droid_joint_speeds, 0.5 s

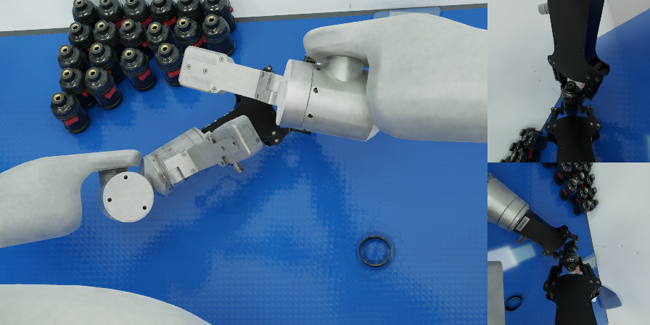R joints 89 40 -120 -109 61 41 -14, 458 -81 118, 53 24 -82, 85 -20 49, 39. L joints -46 24 100 -72 -21 -15 25, 485 -61 76, 67 -72 -18, -67 -48 -56, 35. Camera 5 -202 861, 42 22 -88, 10 -98 -19

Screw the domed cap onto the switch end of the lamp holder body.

[-0.04, -0.05, 0.00, 0.08, -0.01, -0.03, 0.00, 1.00, 0.00, 0.00, 0.00, 0.00, 0.00, 0.00, 0.00, 1.00]
